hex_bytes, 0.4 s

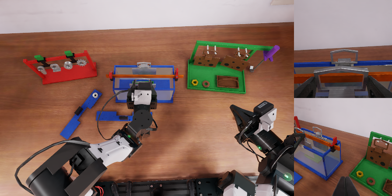R 259 545 172, -52 21 83, 85 0 53, 0. L -19 624 293, 1 7 100, 100 1 -1, 54. Camera 797, 0 94 35, 100 0 0

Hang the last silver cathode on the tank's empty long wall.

800800800800800800FFF7D38147E27F680B7F5DCD
